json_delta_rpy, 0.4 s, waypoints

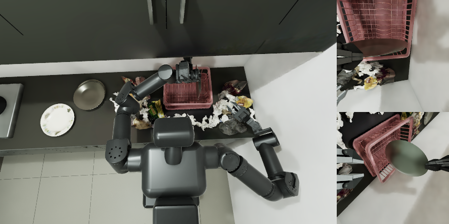R 334 -393 210, 80 49 -34, 59 -66 46, 22. L 472 -175 320, 24 -48 -84, -11 -87 47, 2. Camera -28 18 1238, 30 -1 -95, -3 -100 0

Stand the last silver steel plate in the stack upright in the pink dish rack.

{"right": {"position": {"x": 0.8, "y": 0.2, "z": 0.9}, "rotation": {"roll": 0.0, "pitch": 0.1, "yaw": -0.1}, "grip": 0.20}, "left": {"position": {"x": 0.0, "y": 0.0, "z": -6.0}, "rotation": {"roll": 0.6, "pitch": -0.2, "yaw": -0.1}, "grip": 0.00}}
